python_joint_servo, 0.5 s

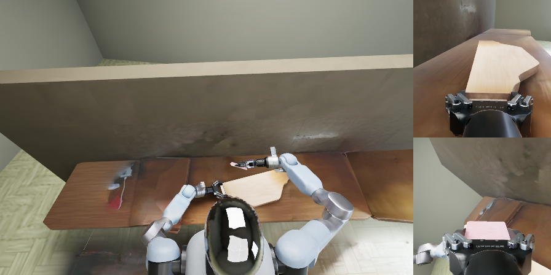R joints -3 37 -43 68 85 -34 -59, 540 -121 268, 12 96 -25, 60 -27 -76, 91. L joints 34 -71 16 -57 -16 -9 46, 495 -79 12, 21 -90 -38, -97 -23 0, 87. Camera -85 52 1346, 62 0 -79, -3 -100 -2
right.servo_j([-0.055, 0.654, -0.756, 1.186, 1.485, -0.588, -1.038])
right.gripper.move(0.091)
left.servo_j([0.588, -1.232, 0.275, -0.995, -0.285, -0.156, 0.808])
left.gripper.move(0.087)

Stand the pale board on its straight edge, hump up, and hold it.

right.servo_j([-0.016, 0.649, -0.824, 1.185, 1.525, -0.561, -1.037])
right.gripper.move(0.050)
left.servo_j([0.900, -1.067, 0.203, -1.382, -0.288, -0.066, 0.520])
left.gripper.move(0.046)
